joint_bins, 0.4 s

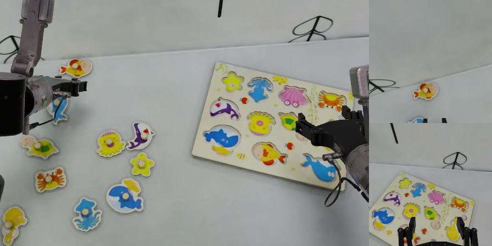R joints -8 19 -1 -125 24 61 -7, 461 -216 153, 80 14 -59, 18 -98 1, 71. L joints -24 23 14 -89 -36 68 11, 569 251 88, 62 -9 -78, -15 -99 0, 25. Camera 115 21 847, 44 0 -90, 0 -100 0

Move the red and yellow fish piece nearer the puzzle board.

128 128 128 128 128 128 128 255 94 132 156 174 112 121 127 87
